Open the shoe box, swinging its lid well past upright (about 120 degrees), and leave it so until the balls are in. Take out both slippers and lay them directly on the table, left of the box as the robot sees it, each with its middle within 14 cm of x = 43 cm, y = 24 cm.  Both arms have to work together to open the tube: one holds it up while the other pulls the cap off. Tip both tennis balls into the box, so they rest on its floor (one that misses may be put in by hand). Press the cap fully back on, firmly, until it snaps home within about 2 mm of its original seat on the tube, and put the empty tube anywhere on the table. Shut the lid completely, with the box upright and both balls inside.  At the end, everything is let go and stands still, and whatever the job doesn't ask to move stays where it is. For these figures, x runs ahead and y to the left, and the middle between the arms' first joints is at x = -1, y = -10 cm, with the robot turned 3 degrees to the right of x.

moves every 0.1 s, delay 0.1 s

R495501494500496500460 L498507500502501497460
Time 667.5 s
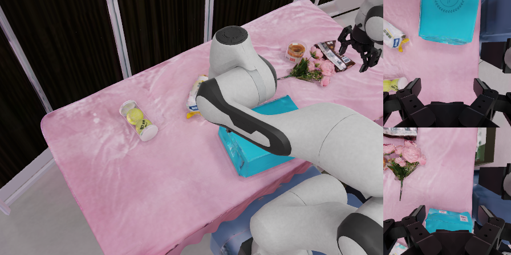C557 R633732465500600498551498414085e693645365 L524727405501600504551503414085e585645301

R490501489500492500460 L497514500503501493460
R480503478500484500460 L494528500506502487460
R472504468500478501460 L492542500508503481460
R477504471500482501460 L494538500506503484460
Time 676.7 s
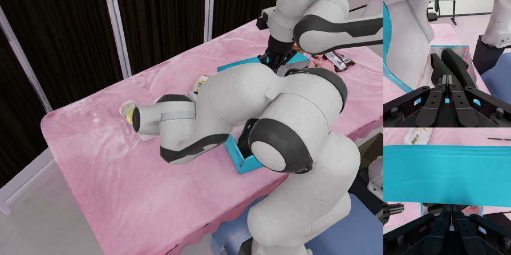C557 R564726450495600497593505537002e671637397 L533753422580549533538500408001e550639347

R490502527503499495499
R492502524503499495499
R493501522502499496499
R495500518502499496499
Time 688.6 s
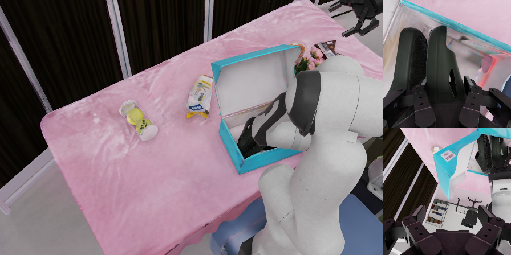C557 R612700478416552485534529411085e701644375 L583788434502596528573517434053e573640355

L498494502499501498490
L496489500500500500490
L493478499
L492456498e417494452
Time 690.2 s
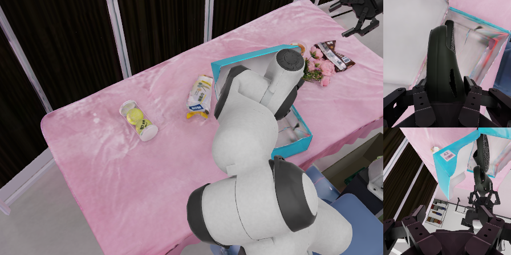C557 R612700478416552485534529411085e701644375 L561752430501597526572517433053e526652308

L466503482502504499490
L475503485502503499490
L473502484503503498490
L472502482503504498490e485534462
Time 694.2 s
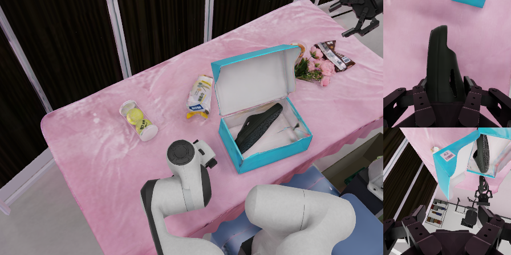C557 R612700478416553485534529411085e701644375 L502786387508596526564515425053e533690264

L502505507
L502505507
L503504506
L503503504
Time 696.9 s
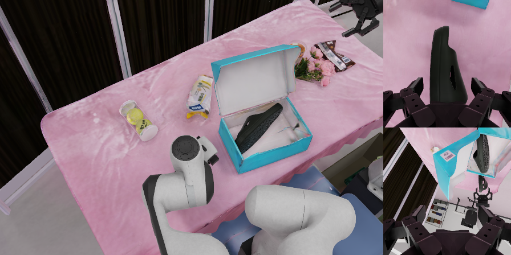C557 R612700478416553485534529411085e701644375 L502779387504597525565517426078e536686264

L534451521500498496500
L543468532499498494500
L547481537498497493500
L545490537498497493500
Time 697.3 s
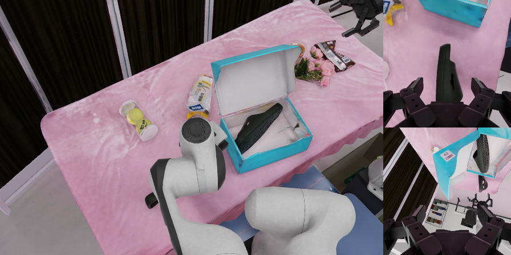C557 R612700478416553485534529411085e701644375 L511766393503597525567517428078e538683265

L543495537497496493500
L540497535497496493500
L537499533496496494500
L535500534496496495500
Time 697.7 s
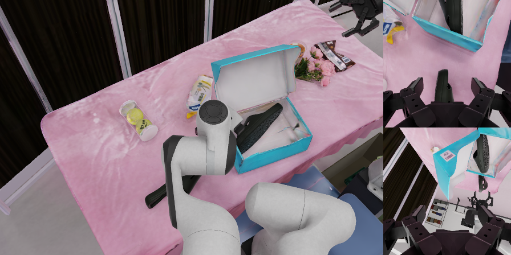C557 R612700478416553485534529411085e701644375 L524765403507597524570512430078e527681272

L534500535495495496500
L532500536495495496500
L531502537495495497500
L531503538495495497500
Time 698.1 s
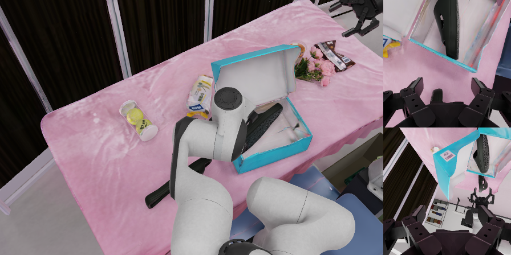C557 R612700478416553485534529411085e701644375 L535765412510597523573508432078e518676283

L530504538495495497500e477467567
L529508537495496497500e481469568
L526510534496496497500
L522511531496496497500
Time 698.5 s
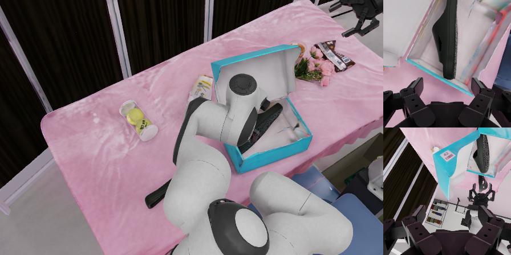C557 R612700478416553485534529411085e701644375 L545766421511597520575505434078e512669298

L517510526497496497500
L512509522497496497500
L509507519497496497500
L507506517497497498500
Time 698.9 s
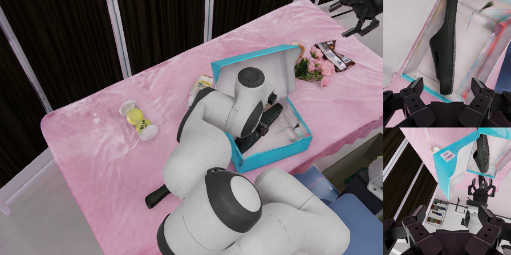C557 R612700478416553485534529411085e701644375 L551769426512597519577503436078e509665309

L507505516498497498500
L507505515498497498500
L507505515498497498500
L506505515498497498500
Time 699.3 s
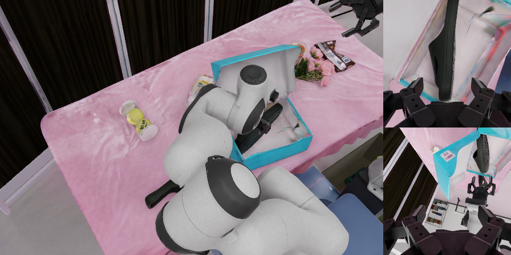C557 R612700478416553485534529411085e701644375 L553770428512598518577502437078e509663314

L505505514498497498500
L503504512498498498500
L502503511
L501502509
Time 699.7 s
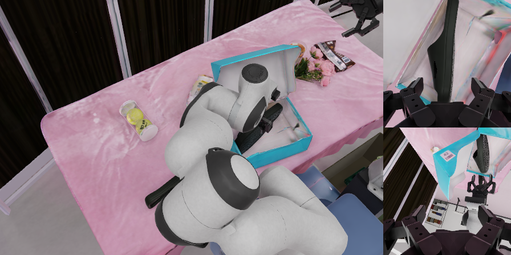C557 R612700478416553485534529411085e701644375 L554770430513598518578501437078e509663317

L500501509
L500501508
L500501508
L500501508
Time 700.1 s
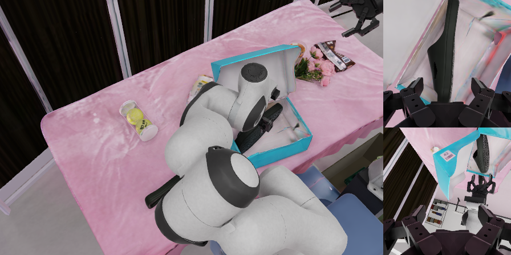C557 R612700478416553485534529411085e701644375 L554770431514597517578500438078e509662318

L499501506
L499501503
hold
hold
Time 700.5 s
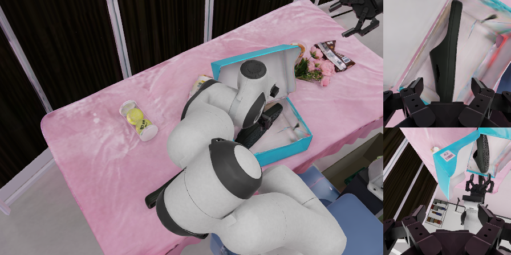C557 R612700478416553485534529411085e701644375 L554771432513598517579500439078e510661321

L500500498
L501500498
L501499498
L501499498
L501499498
L501499498
L501499498
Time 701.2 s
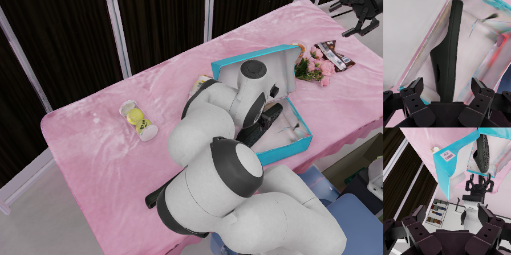C557 R612700478416553485534529411085e701644375 L554771432513598516579500438078e510660321

L501499498
L502499499
L503499499
L503499499
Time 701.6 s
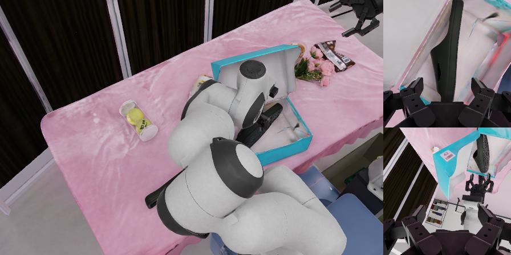C557 R612700478416553485534529411085e701644375 L554771432513598516579500438078e510660321

L503499499
L502499499
hold
hold
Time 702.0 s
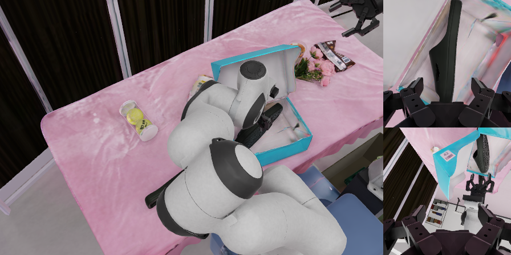C557 R612700478416553485534529411085e701644375 L554771432514598517579499438078e510661321

hold
hold
hold
hold
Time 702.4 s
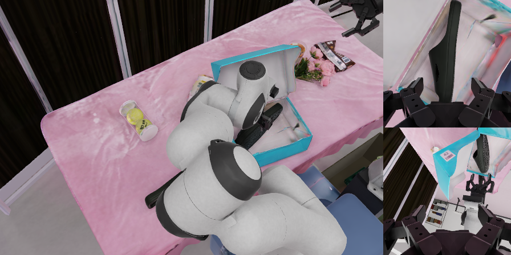C557 R612700478416553485534529411085e701644375 L554771432514598517579499438078e509661320

L498501502
L496502505500502501500
L496506508500503501500
L495510510500503501500
L496520513
L497528515
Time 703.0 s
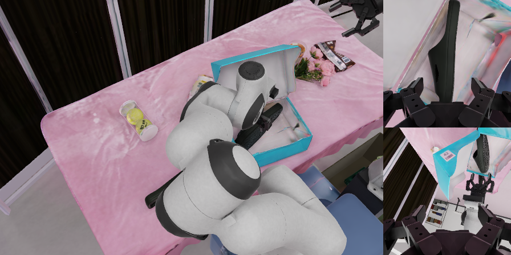C557 R612700478416553485534529411085e701644375 L555772432516597516577498436078e508662323

L497536515500502503500
L497540515500501504500
L494536514500500506500
L492529514500499506500
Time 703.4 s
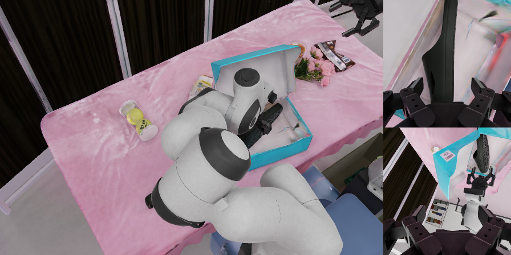C557 R612700478416553485534529411085e701644375 L557783434520597516575495434078e506664330

L490519513501498507500
L489513513501498507500e514487526
L488508510501497507500
L488505509501498506500
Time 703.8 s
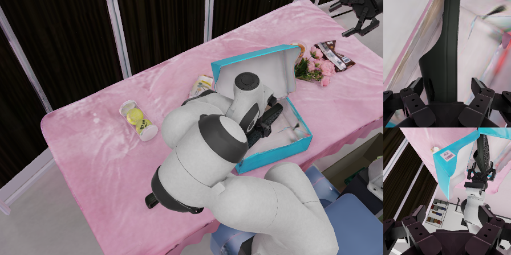C557 R612700478416553485534529411085e701644375 L558787435520597515575495434078e506664336

L488504508501498506500
L489503507501498506500
L489503507501498506460
L489503507501498506460
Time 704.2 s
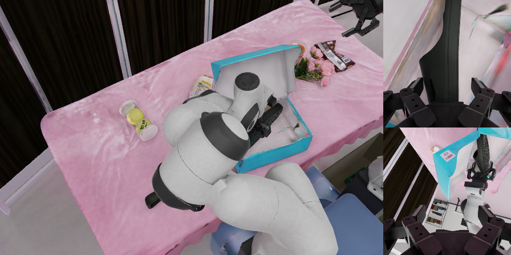C557 R612700478416553485534529411085e701644375 L557787435519597516575496434076e507663338

L490503507501498505460
L494502504500499504460
L496503501500500503460
L496503500499500502460
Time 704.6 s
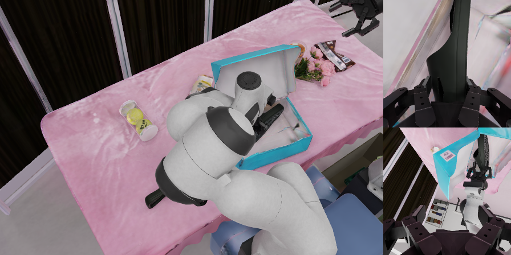C557 R612700478416553485534529411085e701644375 L556787437516597517576499435050e509661339

L495503499499499502460
L495503499
L495503499
L495503499
L495503499
L499493496
L504483493
L504460492
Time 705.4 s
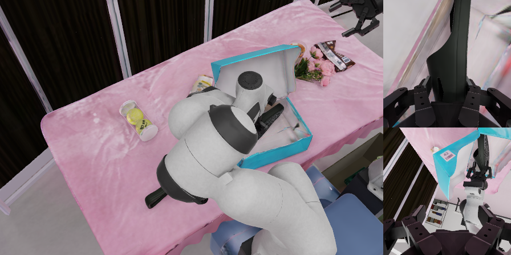C557 R612700478416553485534529411085e701644375 L556786438515597517576500435050e510660338

L505441490
L503428490
L502422491
L490428487500503496490
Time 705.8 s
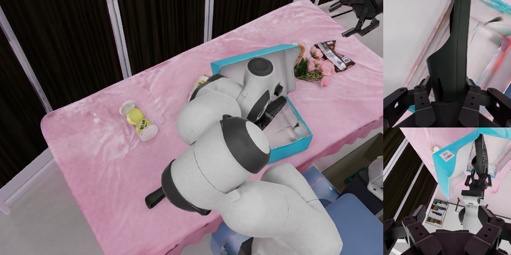C557 R612700478416553485534529411085e701644375 L557769437508598516578504437050e513657328

L478434483501504494490e485529431
L465453480501504492490e483534435
L458469478502505492490
L456482477501505493490
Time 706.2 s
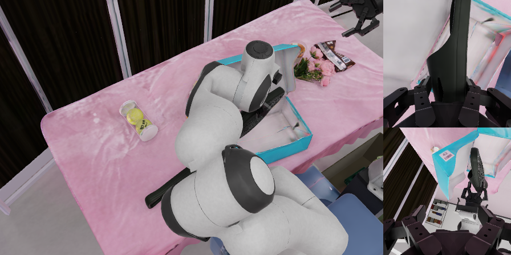C557 R612700478416553485534529411085e701644375 L547756434508598516576504436050e513660314

L473488482501504493490
L474490483501505494490
L471491484501505495490
L463492482501506496490
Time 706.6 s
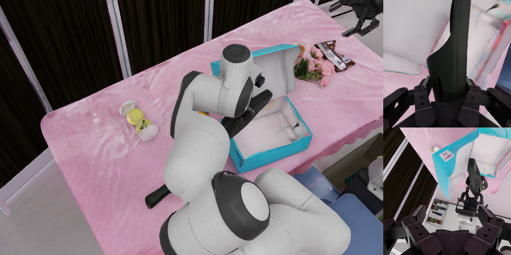C557 R612700478416553485534529411085e701644375 L537755429511598515575502434050e512664305

L470491486502505496490
L467491485502504496490
L465491484502505496490
L460492482502505496490
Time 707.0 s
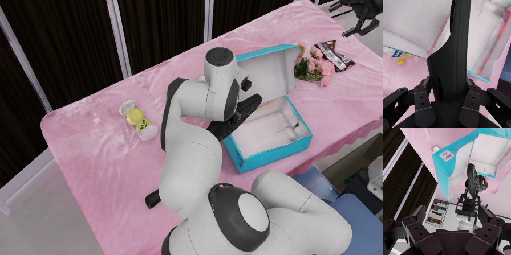C557 R612700477416553485534529411085e701644375 L527755425512598514574501433050e512667300

L469491486503505496490
L467492485503505496490
L465492484503505497490e499520475
L459493482503506497490e500519476
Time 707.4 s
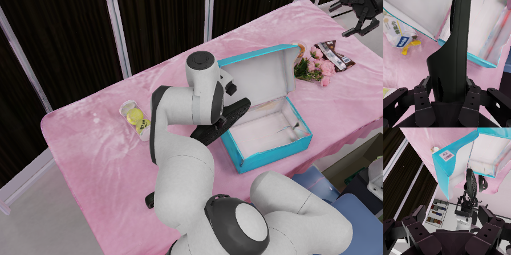C557 R612700477416553485534529411085e701644375 L516755421513598513572500431050e513669296

L468493486503505497490
L467495485503505497490
L466497484502505497490
L461499483502506497490
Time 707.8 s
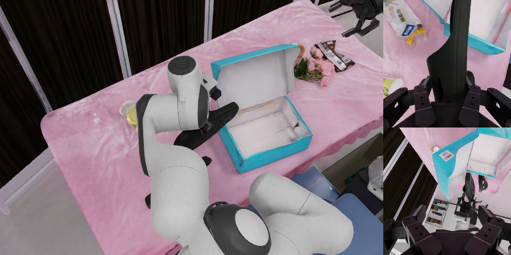C557 R612700477416553485534529411085e701644375 L505756417513598513571500429050e514670293

L470498486503505497490
L470504486503505497490
L470510486503504497490
L467516484503504497490
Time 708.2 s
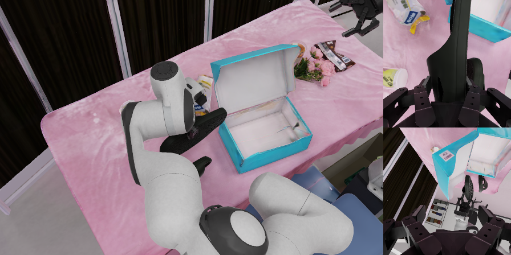C557 R612700477416553485534529411085e701644375 L495759414513598512569500428050e513672292

L475511488503504497490
L480517491504504496490
L483523495505504497490
L483531496505503497490e489519495
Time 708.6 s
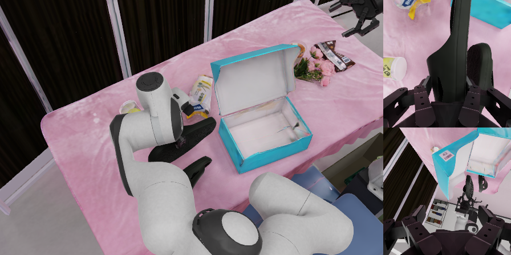C557 R612700477416553485534529411085e701644375 L486765409513599511569499428050e512674291

L489524499505503496490e490517496
L491526500504503496490
L492525501504503498490
L492525502503503499490
